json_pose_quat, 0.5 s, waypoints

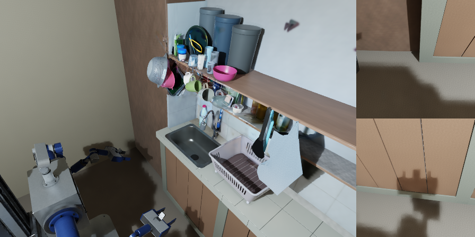R 552 -256 -469, 84 25 -49, 22 -97 -12, 86. L 557 409 -503, 78 4 -62, 5 -100 0, 86. Base. Head 0 15. Camera 175 -906 765, 47 68 -56, 82 -57 0
{"right": {"position": [0.552, -0.256, -0.469], "rotation": [0.109, -0.860, -0.063, -0.494], "gripper": 0.086}, "left": {"position": [0.557, 0.409, -0.503], "rotation": [0.009, -0.900, -0.023, -0.436], "gripper": 0.086}, "base": [0.000, 0.000, 0.000], "head": [0.000, 0.258]}

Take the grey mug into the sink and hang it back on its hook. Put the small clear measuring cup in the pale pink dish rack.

{"right": {"position": [0.535, -0.152, -0.324], "rotation": [0.193, -0.809, -0.104, -0.546]}, "left": {"position": [0.552, 0.424, -0.370], "rotation": [0.017, -0.884, -0.031, -0.466]}}
